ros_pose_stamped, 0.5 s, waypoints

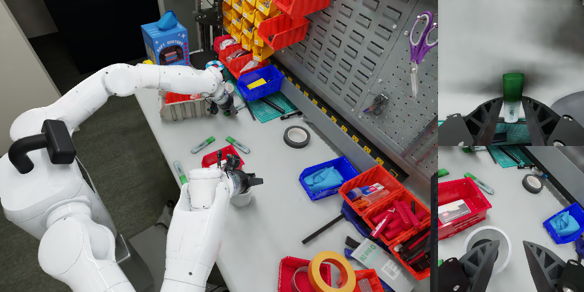R 485 -200 154, 65 23 -72, 63 -70 35, 31. L 715 201 14, 50 10 -86, -4 100 9, 23. Camera 156 -545 902, 34 53 -78, 83 -56 -1
right_pose: {position: {x: 0.4850, y: -0.1998, z: 0.1538}, orientation: {x: 0.843, y: 0.387, z: 0.371, w: 0.035}}
right_gripper: {position: 0.0306}
left_pose: {position: {x: 0.7153, y: 0.2014, z: 0.0140}, orientation: {x: -0.009, y: 0.965, z: 0.047, w: 0.257}}
left_gripper: {position: 0.0234}

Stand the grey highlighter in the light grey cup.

right_pose: {position: {x: 0.4778, y: -0.1728, z: 0.1932}, orientation: {x: 0.685, y: 0.605, z: 0.381, w: 0.141}}
right_gripper: {position: 0.0317}
left_pose: {position: {x: 0.6423, y: 0.1054, z: 0.1067}, orientation: {x: -0.143, y: 0.967, z: -0.045, w: 0.205}}
left_gripper: {position: 0.0000}
